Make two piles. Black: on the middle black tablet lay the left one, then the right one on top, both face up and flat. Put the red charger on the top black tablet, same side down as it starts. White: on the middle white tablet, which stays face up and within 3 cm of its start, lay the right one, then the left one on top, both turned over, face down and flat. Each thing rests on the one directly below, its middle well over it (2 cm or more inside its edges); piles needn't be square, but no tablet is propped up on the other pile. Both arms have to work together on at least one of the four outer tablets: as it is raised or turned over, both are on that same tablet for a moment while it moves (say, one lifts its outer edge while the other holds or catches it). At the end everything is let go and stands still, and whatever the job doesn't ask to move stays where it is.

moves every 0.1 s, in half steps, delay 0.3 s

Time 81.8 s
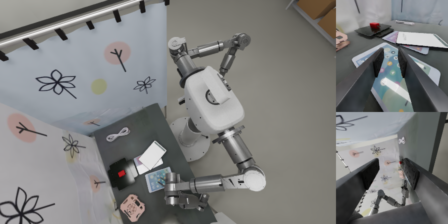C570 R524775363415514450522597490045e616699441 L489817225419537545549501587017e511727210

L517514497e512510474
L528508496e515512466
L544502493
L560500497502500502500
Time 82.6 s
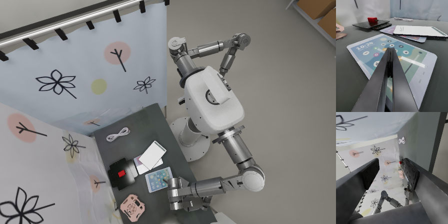C570 R524775363415514450522597490045e616699441 L498823224418535546549501587000e517735203

L558500535
L556500535502500500500
L556500533e530538484
L558500533e533538480
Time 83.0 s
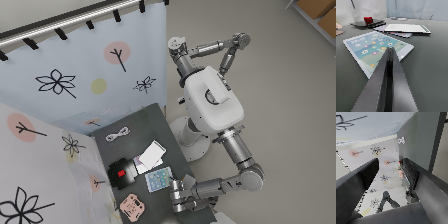C570 R524775363415514450522597490045e616699441 L511823229418535546549502587000e521742200

L558500533502500500500
L556502533
L558502533
L554500532502500502500
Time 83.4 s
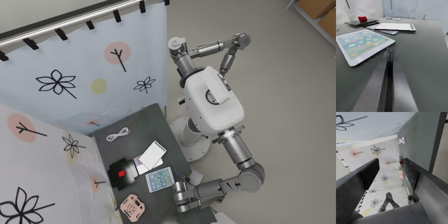C570 R524775363415514450522597490045e616699441 L524823237419535546550502587000e527750199

L540500525e530532494
L527500518e523518489
L515492507
L510482502
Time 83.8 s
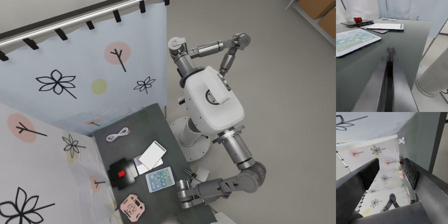C570 R524775363415514450522597490045e616699441 L535823244418534547550501587000e533760201

L513462495
L519448490
L517454489
L514464491
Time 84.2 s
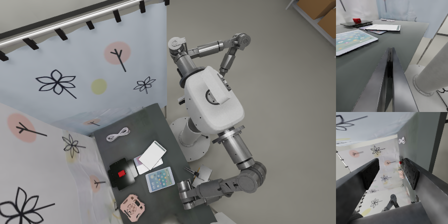C570 R524775363415514450522597490045e616699441 L539820246418533547550501587000e535761199

L507482495e506494481
L502496498e505494485
hold
hold
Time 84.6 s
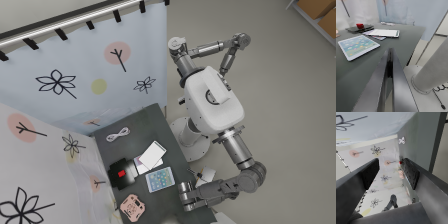C570 R524775363415514450522597490045e616699441 L542812244418534547550501587000e536761197

hold
L479504493
L458508487
L429510477
L410514470
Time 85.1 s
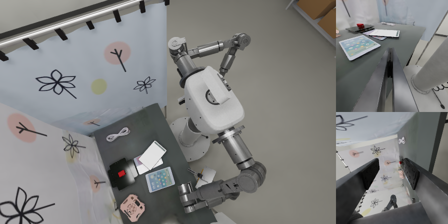C570 R524775363415514450522597490045e616699441 L542811243418534547550500587000e535759195

L391518464498500500500e452408488
L380520460e454402486
L372518456
L376520459498502502500
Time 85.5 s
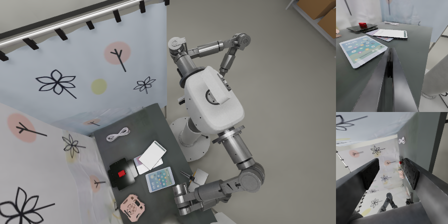C570 R524775363415514450522597490045e616699441 L526814238419534547550499587000e527747195

L393516465
L412514471
L441514479
L464512486
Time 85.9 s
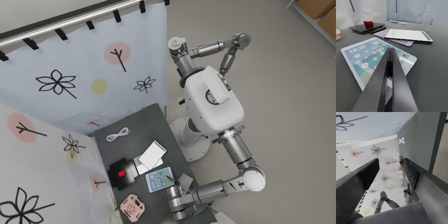C570 R524775363415514450522597490045e616699441 L500819230419534547550500587000e519731195

L486514491
L501518494
L526512491
L547506490
